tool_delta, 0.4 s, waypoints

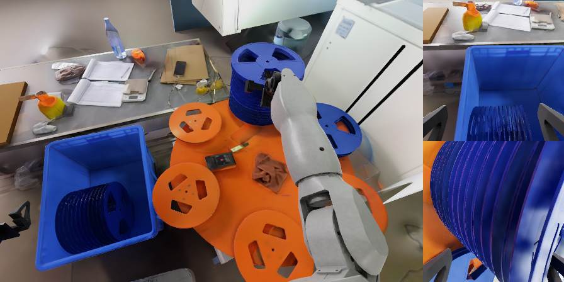R 244 536 618, 9 74 67, 11 -68 73, 89. L -631 628 162, -22 35 91, 97 0 24, 89. Base. Camera 812, 1 83 56, 100 -1 0

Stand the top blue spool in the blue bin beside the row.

R498480477500499500500 B500500500
